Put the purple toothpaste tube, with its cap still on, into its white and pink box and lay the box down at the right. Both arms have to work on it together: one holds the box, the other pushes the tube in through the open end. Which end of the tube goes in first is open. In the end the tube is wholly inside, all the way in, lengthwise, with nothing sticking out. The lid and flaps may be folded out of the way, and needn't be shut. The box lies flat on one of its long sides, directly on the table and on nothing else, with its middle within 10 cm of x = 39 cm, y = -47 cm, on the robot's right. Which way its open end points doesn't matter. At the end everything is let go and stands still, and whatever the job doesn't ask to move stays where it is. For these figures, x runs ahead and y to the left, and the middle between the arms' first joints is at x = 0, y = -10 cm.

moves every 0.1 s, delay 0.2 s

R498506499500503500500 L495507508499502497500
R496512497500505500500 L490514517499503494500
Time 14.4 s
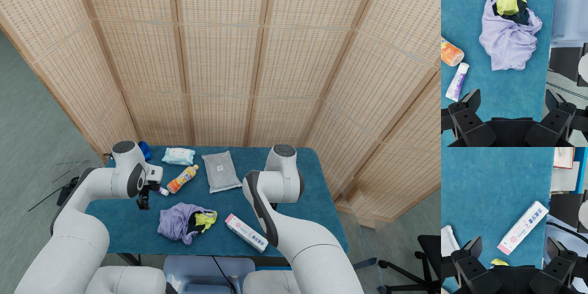C549 R554714358501600499501499400085e553629240 L430715362502600499501499400085e428628247

R493521496500508500500 L482525532498505490500
R492526495501511500500 L479530539498508488500
R492528494501512500500 L477532542497508486500
R491529494500512500500 L477531542497508486500
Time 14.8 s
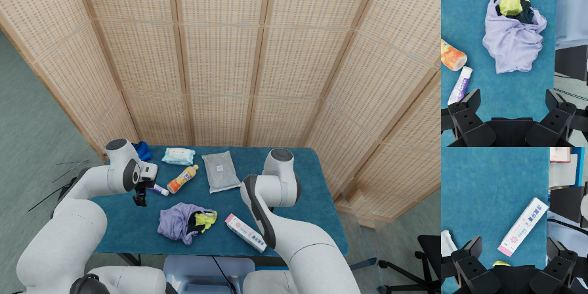C549 R552722356500600499489499401085e552629240 L423724372514599495492496400085e425624262

R491527495500511500500 L478530542498508487494
R491527496501511500500 L478530542498508487494
R492528495501512500495 L478531540497508486494
R492528494500512500495 L477529541497508486500
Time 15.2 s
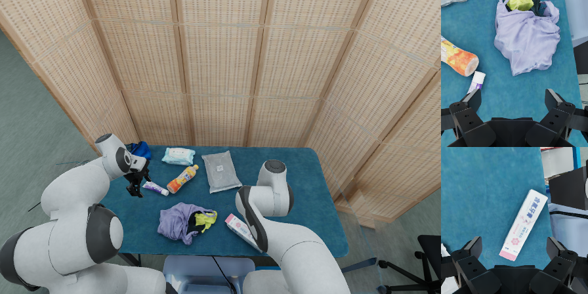C549 R548733353500600499472499404085e550628242 L414738389531594489479495402079e423623294

R491527495500512500495 L477529542497508486500
R491527496500512500500 L476529542497508486500
R491528495501511500500 L476530542497507486500
R491528495501511500500 L476529542497507487500
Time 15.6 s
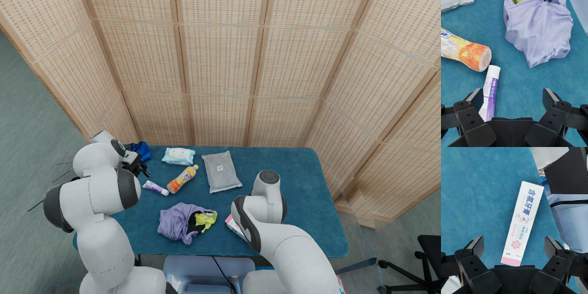C549 R545745351500600499454499411079e549626246 L405751405547586479467496406077e420636325

R492524495501510500500 L479525537498507488500
R492521496500509500500 L482521532498506489500
R494515498500507500500 L486515524498505492495
R495513498500505500500 L489511519498504494495
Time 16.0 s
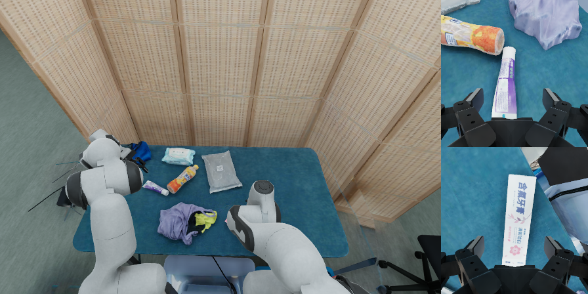C549 R542755348500600500441500419079e548624252 L397763420559575471457499410077e411658346

R497508499 L494506513499502496500
R498506499500502500500 L496504509499501497500
R498503500 L497502504
hold
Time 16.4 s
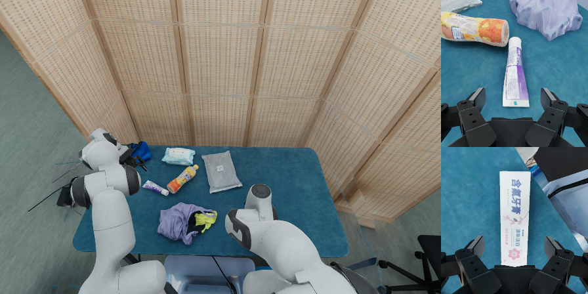C549 R541759348500600500437500423079e547623256 L393767426562571467454500411072e404672352

hold
hold
hold
R501515500 L509510494
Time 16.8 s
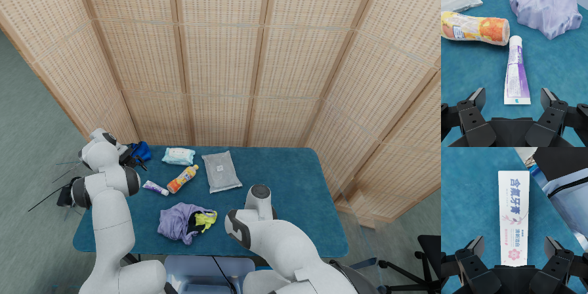C549 R540759348500600500436500423079e547622262 L393768426563570467453500411072e404673352

R502530499 L517520488
R504538498 L521527485501499501500
R503521500 L512515492
R501513502 L508509495
R500513501 L508509496
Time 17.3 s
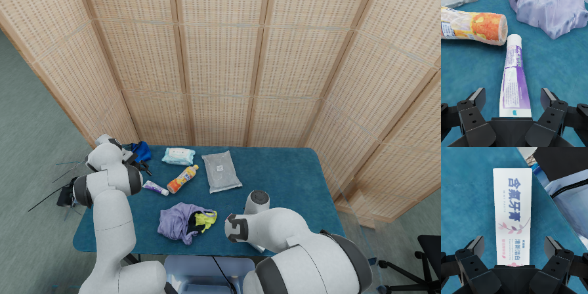C549 R541771347500600500436499423079e546621275 L400775422563571468454500411072e407670352

R501519499e498501532 L511515494
R502514500 L509511496
R500509501 L505505498
R499508500 L504504498
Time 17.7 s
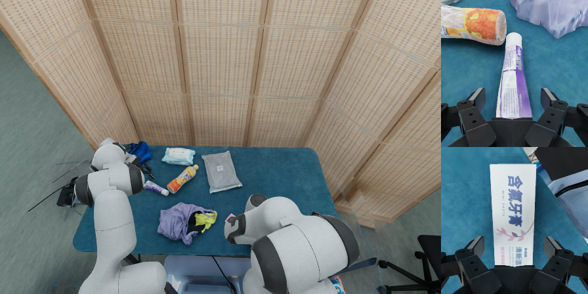C549 R541777347500600500436500423079e546621284 L404780420563571467454500411072e408669352

R501509500 L505507498
R502508501 L505507498
R501507501 L504506498
R500507500 L504505498
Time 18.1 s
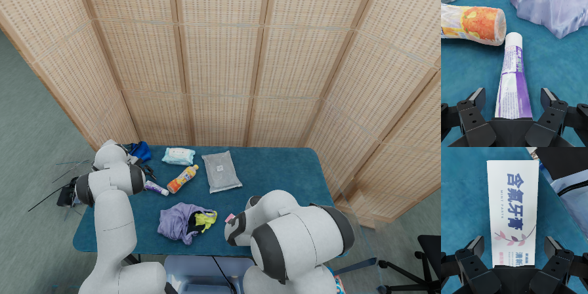C549 R541780347500600500436500423079e547622290 L405781419563571467454500411072e409668352

R500507500 L504505498
R500503501 L502503500
hold
hold
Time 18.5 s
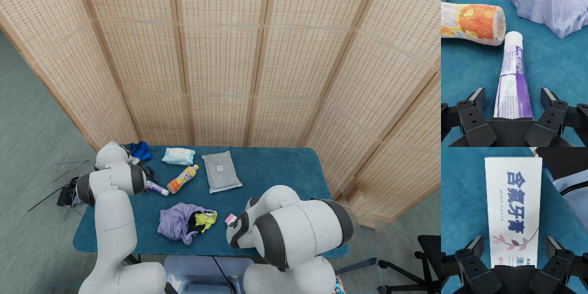C549 R541782347500600500436500423079e549623294 L407783418563571468454500411072e410668352

hold
hold
R501500500500500500460 L500500500500500500460
R501500500500500500460 L500500500500500500460
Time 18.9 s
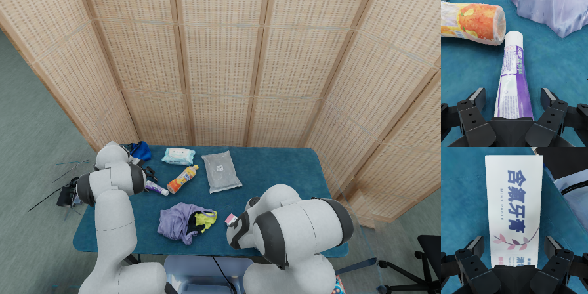C549 R541782347500600500436500423078e549623295 L407783418563571468454500411071e410668352

R500500499500500500460 L500500500500500500460
R500500500500500500460 L500500500500500500460
R500500500500500500460 L500500500500500500460
R500500500500500500460 L500500500500500500460
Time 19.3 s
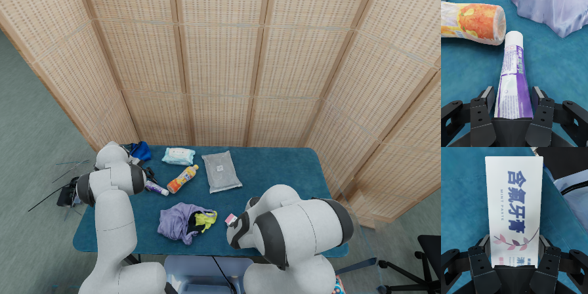C549 R541782347500600500436500423055e549623294 L407783418563571468454500411043e410668352

R499491503500500500460 L499491498500500500460
R498482506500500500460 L498482496500500500460
R494469513 L499467492
R492464517 L499460489
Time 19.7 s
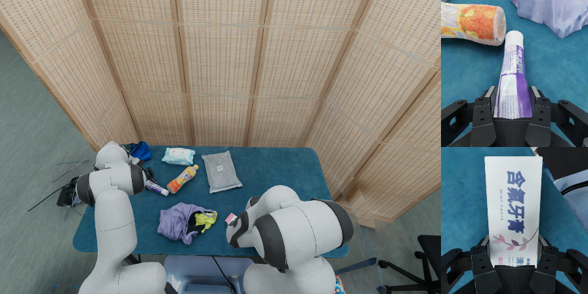C549 R541779349500600500436500423055e547622289 L406780418563571468455500411043e410665350

R491468521500494502490 L506459486500497502490
R488474523500488505490 L512462484500494504490
R485481526501486507490 L522465481500490506490
R483483529501485507490 L527465481500488508490
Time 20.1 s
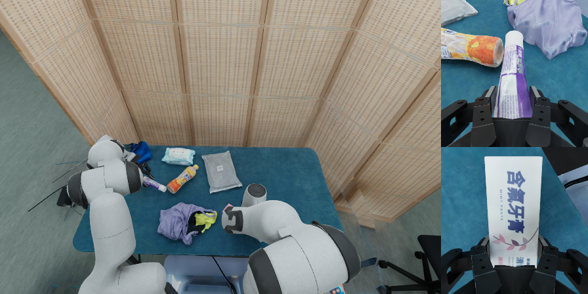C549 R536764358496600501446499416055e545621277 L409761412562573472460499408043e414649339

R481485530501484507490 L530466480501487509490
R481485531500483508490 L531466479501486508490
R483484531501484508490 L532469478501486508490
R483485530501484507490 L532472479501487508490
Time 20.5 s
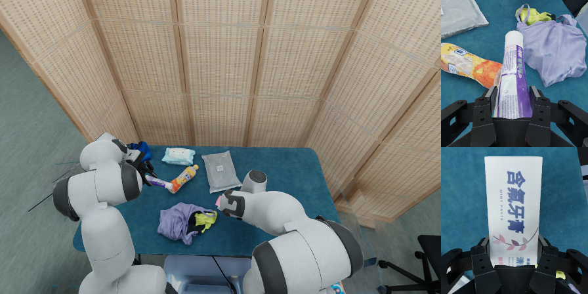C549 R530758370487599501466497406055e547621281 L420748405558580483477497403043e421634322

R482485529501484507490 L534474479501488509490
R481485530500484507490 L536474479501487509490
R482484532501484508490 L537476478501487508490
R482485531501483507490 L537478477501487508490
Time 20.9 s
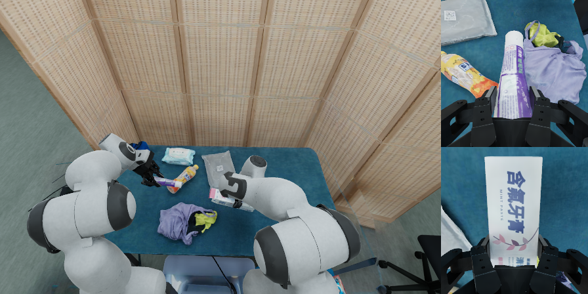C549 R523751382477597499491497400055e549622288 L434736397551586496497497400043e425623298

R485487527501486506490 L532482481500489508490
R487489523500488505490 L528484484500491507490
R491492517500491504490 L520488489500493505490
R493494514500493503490 L514491491501494504490
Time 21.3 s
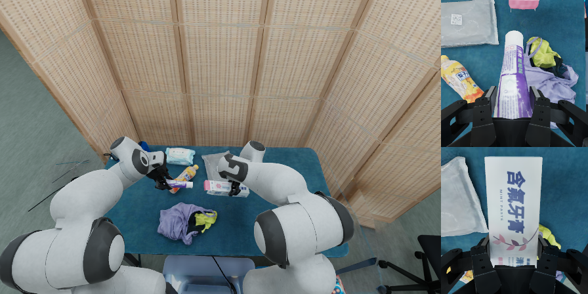C549 R516745394469595495513499401055e550623297 L448727388542591504514498401043e426621278

R496496509500495502490 L509495494501496503490
R498497506500497502490 L506496496500497502490
R500499504 L502498499
R501500502
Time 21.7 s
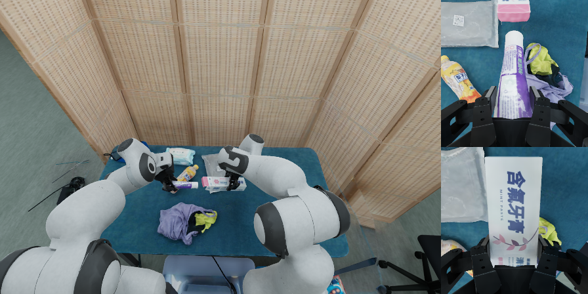C549 R514743398466594493521500402055e550624301 L453725385539592507521499402043e426621271

hold
hold
hold
hold
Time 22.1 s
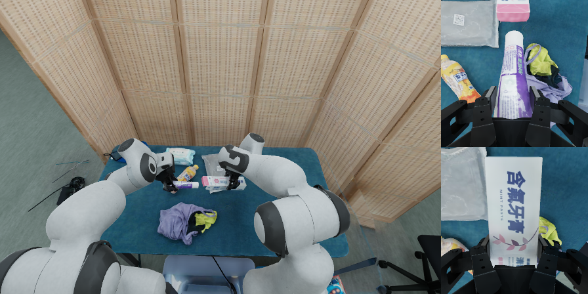C549 R514743398466594493521500402055e550624301 L453725385538592507521499402043e426621271

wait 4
L515504503
L529507507500500501490
L533502510
L524494509
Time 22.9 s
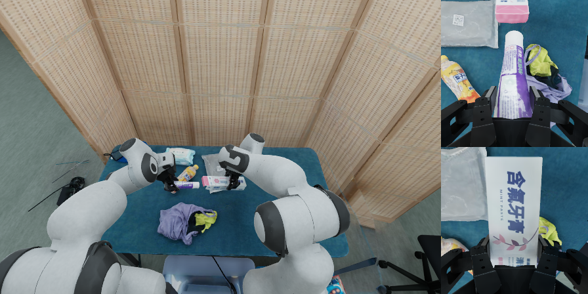C549 R514743398466594493521500402055e550624301 L458725386537592507520499402043e427621271

L515485506
L516484504
L509500502
L498515500
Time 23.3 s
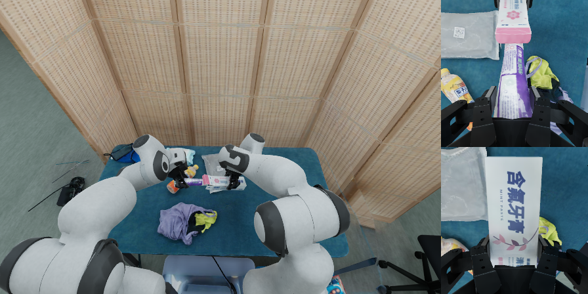C549 R514743398466594493521500402055e550624301 L467721388537592508521500402043e428621274

L497518500
L505509503
L514502505
L516505505
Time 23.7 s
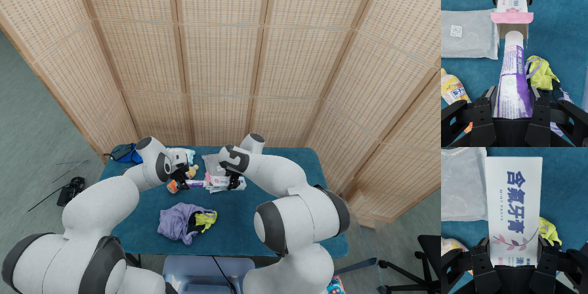C549 R514743398466594493521500402055e550624301 L468726388537593507521499402043e429620277

L519509507
L522509507
L524509507
L524509507
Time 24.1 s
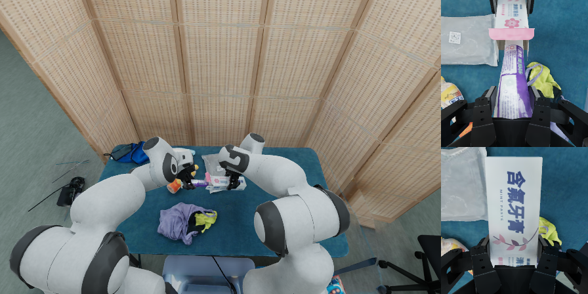C549 R514743398466594493521500402055e550624301 L476729390537593507521499402043e431620281

L516507506
L510504505
L503502502501500499522
L502501501501500500522
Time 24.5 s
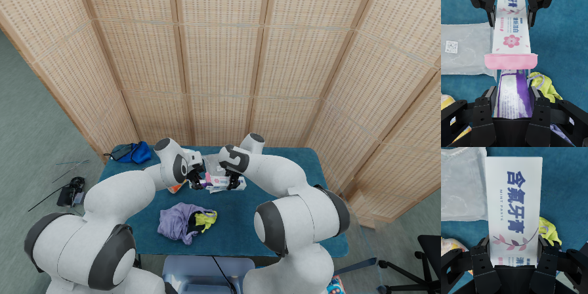C549 R514743398466594493521500402055e550624301 L482731392537593507521499402043e432621284

L501501501500500500522
L501501501500500500516
L494493499502500492500
L488485497504500484494
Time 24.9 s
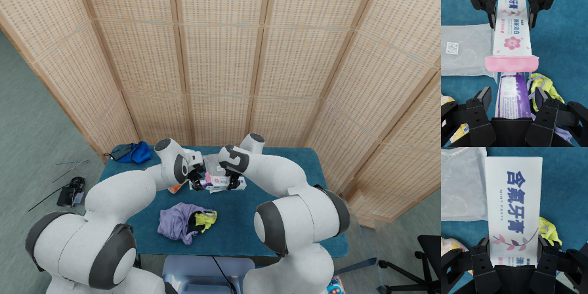C549 R514743398466594493521500402055e550624301 L482731392537592508521500402064e431621283

L482481493506500479487
L484483492505500480489
L484490494505500480473
L480494495505501480479
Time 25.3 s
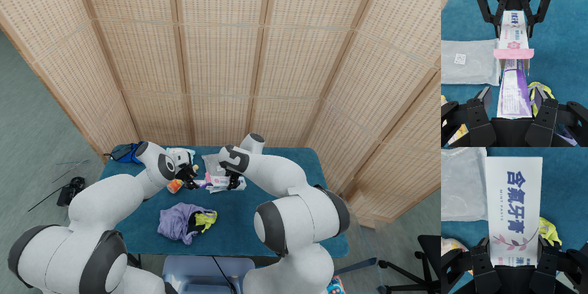C549 R514743398466594493521500402055e550624301 L476724390559579513521500402051e427620279

L477499494505501480460
L478502494505500481469
L481513497505500482470
L484523497505500483480
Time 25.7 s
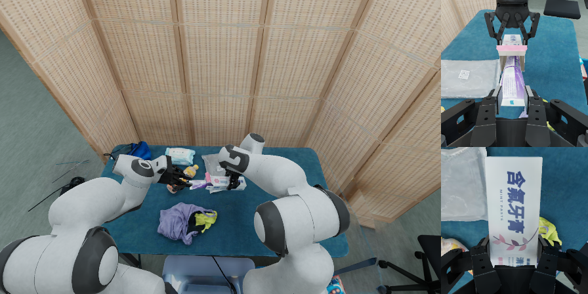C549 R514743398466594493521500402055e550624301 L466723388581555518521500402015e423621281

L503522503503500490489
L522513508501500497500
L535505511
L529510509
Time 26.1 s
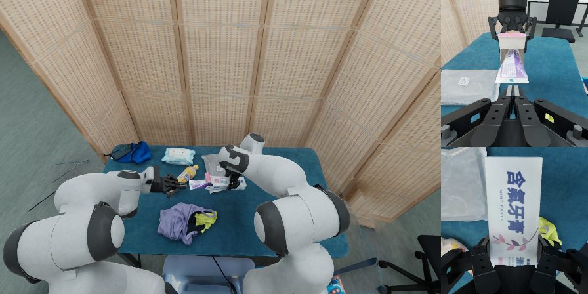C549 R514743398466594493521500402055e550624301 L469730388588544518520500402001e424621290

L523513507
L524509508
L525506509
L523506508
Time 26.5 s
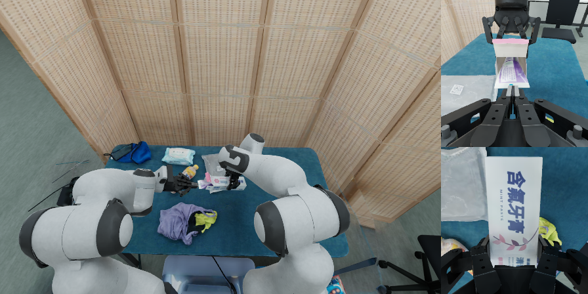C549 R514743398466594493521500402055e550624301 L480733391588544518520500402001e428622295

L516505506
L511503504
L503502503
L501502501
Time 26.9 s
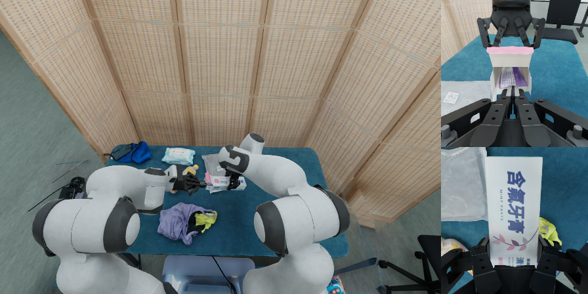C549 R514743398466594493521500402055e550624301 L486735392588544518520500402001e430622297

L500502501
hold
hold
hold
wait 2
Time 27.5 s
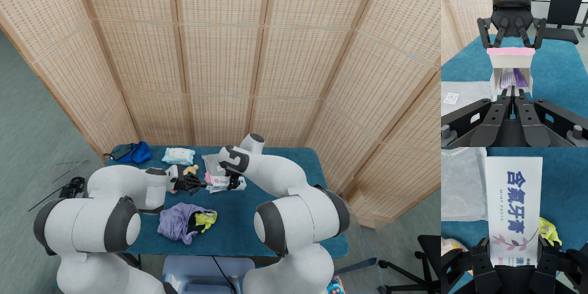C549 R514743398466594493521500402055e550624301 L487735392588544519521500402001e430622298

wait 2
L505499503
L510498506
L513500506
L512503504
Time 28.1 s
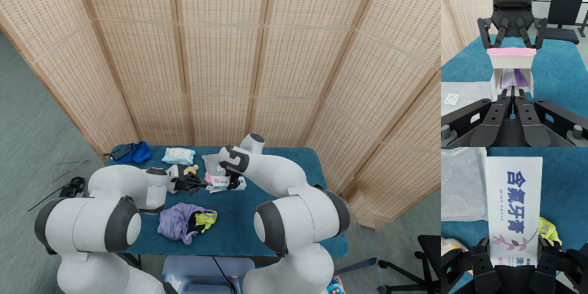C549 R514743398466594493521500402055e550624301 L488735393588544519521501402001e431622298

L510505502
L510505502
L510505503
L510505503
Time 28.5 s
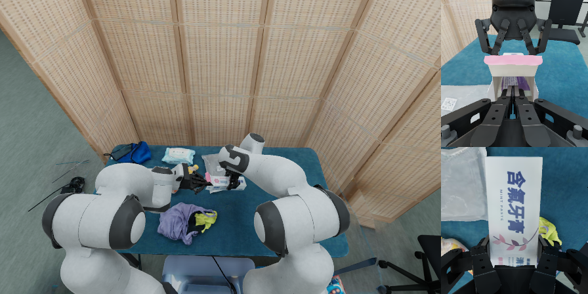C549 R514743398466594493521500402055e550624301 L493736394588544519521500402001e433623301

L508503502
L506502501
L501499500
L499498500
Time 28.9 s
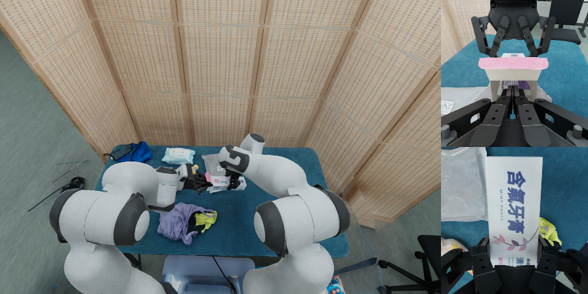C549 R514743398466594493521500402055e550624301 L496738395588545519521500402001e434624303

L486492497
L473486493
L477488493
L483489492
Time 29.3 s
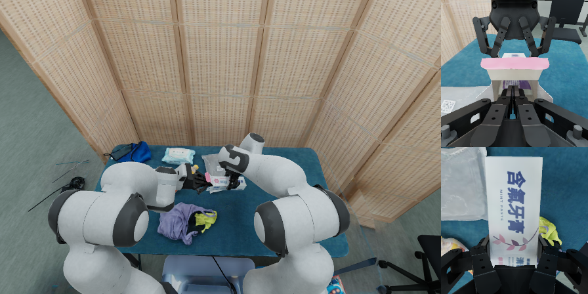C549 R514743398466594493521500402055e550624301 L491735395587545520521501402001e433623301

L487492494
L481488494
L486491495
L486489493
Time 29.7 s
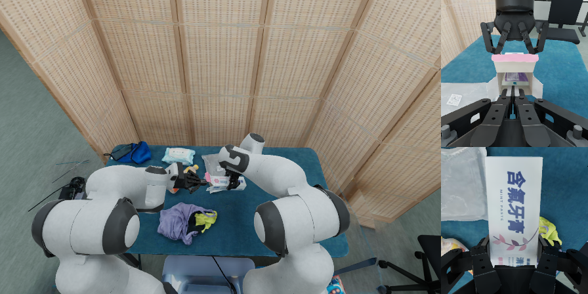C549 R514743398466594493521500402055e550624301 L484731393587544520522501402001e429622295

L479484493
L481484494
L492494495
L504504497
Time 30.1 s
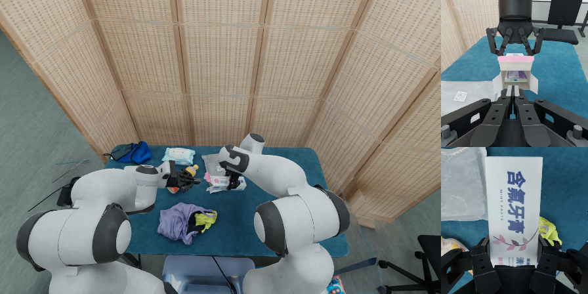C549 R514743398466594493521500402055e550624301 L476725391588544520521501402001e426621290

L502502500
L499498501
hold
hold
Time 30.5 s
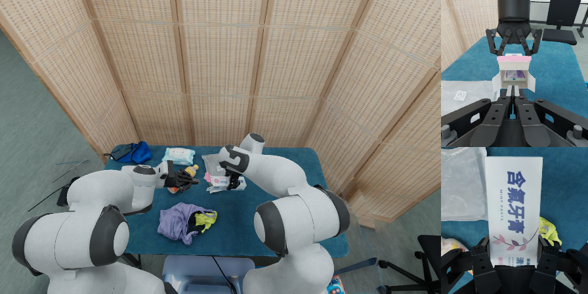C549 R514743398466594493521500402055e550624301 L477726391588545519521500402001e426621289

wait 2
R510504496500500498490
R520507493501500497490
R537512487501500495490
R545514484502500494490
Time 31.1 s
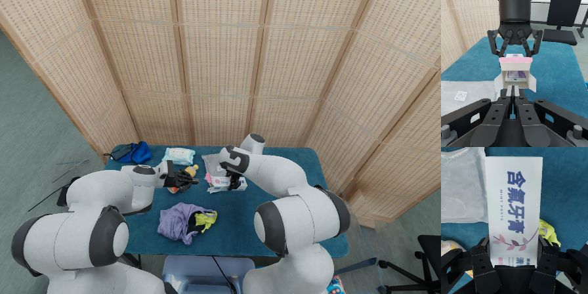C549 R520746396469595493521500402055e551624299 L477726391588544519521500402001e426621289

R550515482502500493490
R548515483502500493490
R547515483502500493490
R548515484502500493490
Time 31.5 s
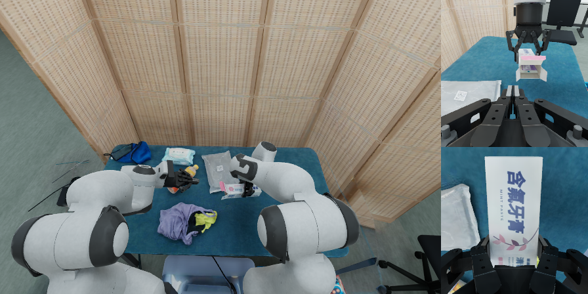C549 R538751389477597495521499402055e552623295 L477726391588544519521500402001e426621289

R548515483502499493490
R547515483502499493490
R547515484502500493490
R548515484502500493490
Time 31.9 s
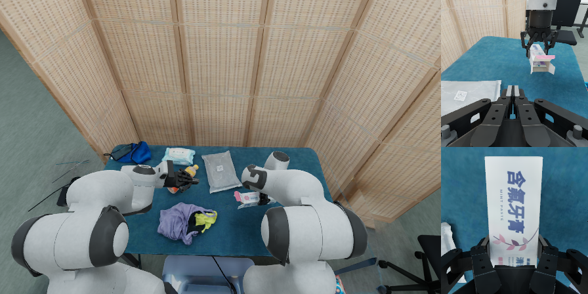C549 R561758381489599497521500402055e555622292 L477726391588544519521500402001e426621289

R545518485502500493490
R542522486502500493490
R532528489501499496490
R526529493
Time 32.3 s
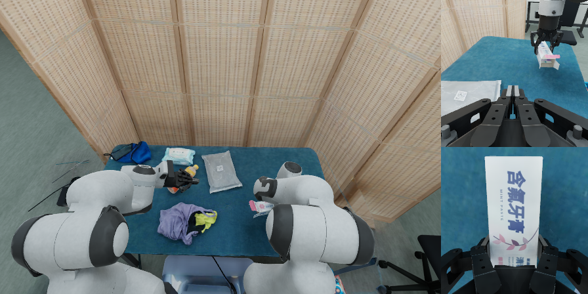C549 R577765374498600499521500402055e558623294 L477726391588544519521500402001e426621289

R517526497
R512523498
R505518499
R503515500
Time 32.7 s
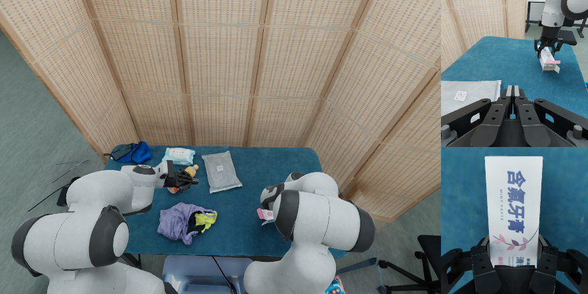C549 R585776371499600499521500402055e563625302 L477726391588544519521500402001e426621289

R502511501
R501509502
R501507501
R501505501
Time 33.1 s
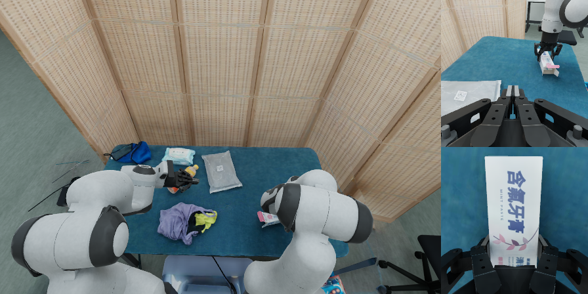C549 R586781371499600499521500402055e565627307 L477726391588544519521500402001e426621289

R501503501
R501502501
R501502501
R501502501
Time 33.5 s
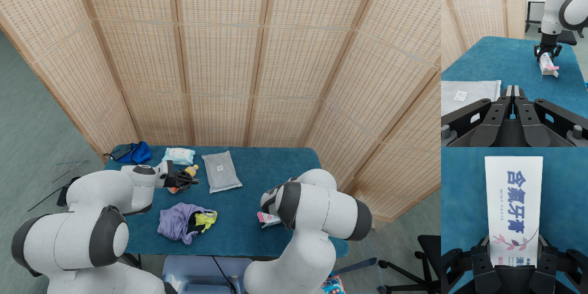C549 R586782371499600500521500402055e566628308 L477726391588544519521500402001e426621289

R501502501
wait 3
R501501500500500499522
R501501500500500499522
R500501500500500500522
R500500500500500500516
R499488501500500500508
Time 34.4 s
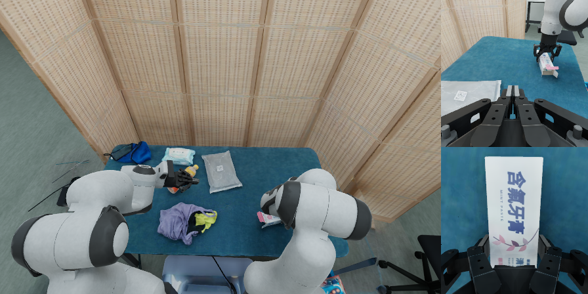C549 R587783371500600500521500402073e565628308 L477726391588544519521500402001e426621289

R498479500
R498463498
R499454497
R499453497
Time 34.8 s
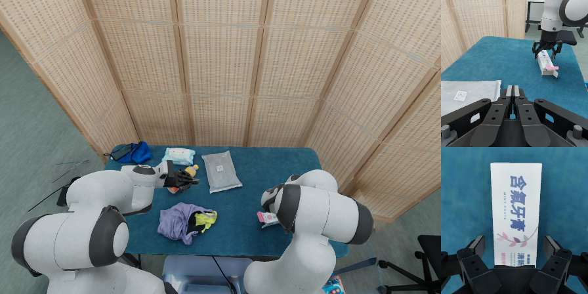C549 R586772372500600500521500402077e562625299 L477726391588544519521500402001e426621289

R499456497
R498479498
R499495499
R499505499
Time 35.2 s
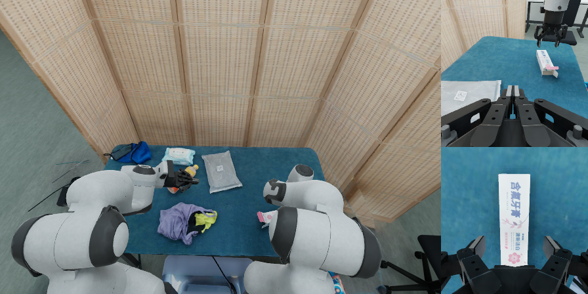C549 R586757371500600500521500402077e557621288 L477726391588544519521500402001e426621289

hold
hold
hold
hold
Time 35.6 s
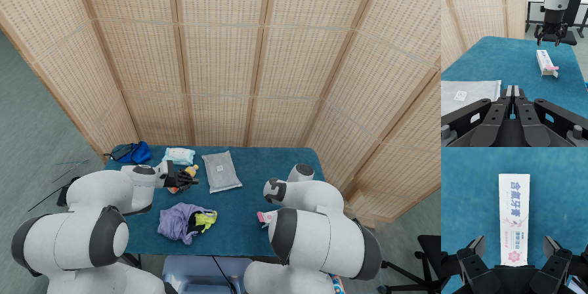C549 R586759371500600500521500402077e557621287 L477726391588544519521500402001e426621289

hold
hold
hold
hold
